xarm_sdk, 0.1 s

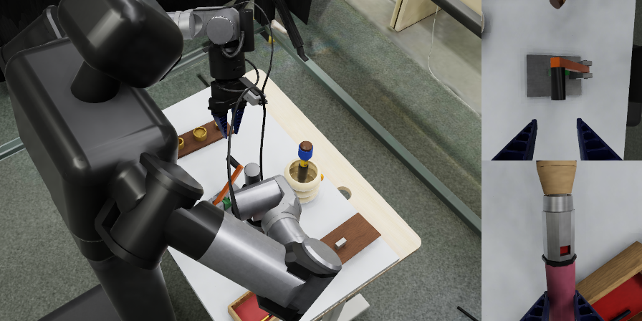R 252 -179 90, 9 7 -99, 83 -55 4, 21. L 332 87 230, -23 -47 -85, -94 -12 32, 36. Camera -134 -641 1369, 32 47 -83, 83 -56 0
right.set_servo_cartesian([252.2, -179.1, 90.0, 177.9, -6.3, 56.9])
right.set_gripper_position(172)
left.set_servo_cartesian([331.8, 86.6, 230.0, 159.3, -24.7, -73.6])
left.set_gripper_position(295)

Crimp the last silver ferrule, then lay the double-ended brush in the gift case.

right.set_servo_cartesian([239.1, -212.9, 94.2, 183.0, -3.1, 36.6])
right.set_gripper_position(0)
left.set_servo_cartesian([334.0, 94.5, 241.5, 159.2, -24.4, -73.7])
left.set_gripper_position(306)
